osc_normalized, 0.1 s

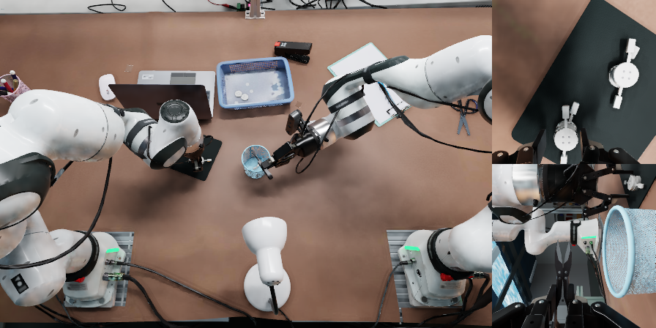R 247 -15 155, -49 87 0, -1 0 -100, 17. L 312 211 31, -1 1 -100, 98 19 0, 43. Camera -46 29 1028, 32 2 -95, -1 -100 -2

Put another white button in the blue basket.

[0.000, 0.000, 0.000, 0.000, 0.000, 0.000, 0.63, 0.003, -0.003, 0.000, 0.000, 0.000, 0.000, 0.05]
